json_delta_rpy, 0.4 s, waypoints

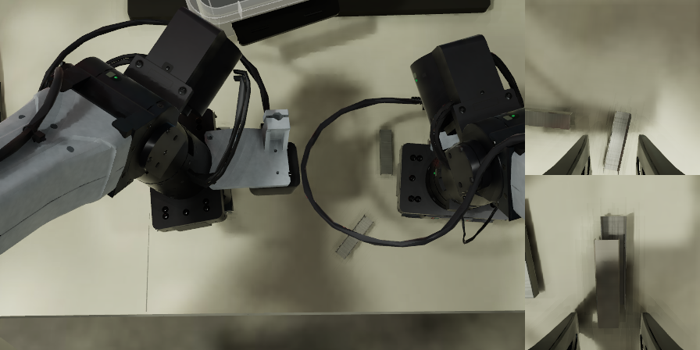R 214 -172 15, 16 -2 -99, -6 -100 1, 40. L 204 52 44, 3 -30 -95, -99 -12 0, 31. Camera 10 17 713, 30 -1 -95, 1 -100 2

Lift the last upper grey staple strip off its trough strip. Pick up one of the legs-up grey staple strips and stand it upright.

{"right": {"position": {"x": 0.1, "y": 0.0, "z": 0.2}, "rotation": {"roll": 0.1, "pitch": 0.1, "yaw": 0.1}}, "left": {"position": {"x": -6.6, "y": 0.7, "z": -17.6}, "rotation": {"roll": -1.9, "pitch": 0.2, "yaw": -10.8}, "grip": 0.32}}
